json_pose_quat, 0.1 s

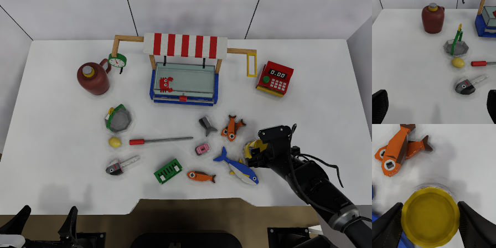R 273 -222 74, 49 11 -86, 22 -98 0, 52. L 110 303 195, 86 -4 -51, -3 -100 2, 100. Camera 127 2 757, 31 -1 -95, -2 -100 0
{"right": {"position": [0.273, -0.222, 0.074], "rotation": [0.030, -0.960, -0.107, -0.259], "gripper": 0.052}, "left": {"position": [0.110, 0.303, 0.195], "rotation": [0.018, 0.870, -0.009, 0.492], "gripper": 0.100}}

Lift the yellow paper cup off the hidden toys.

{"right": {"position": [0.272, -0.222, 0.096], "rotation": [0.029, -0.960, -0.107, -0.258], "gripper": 0.050}}
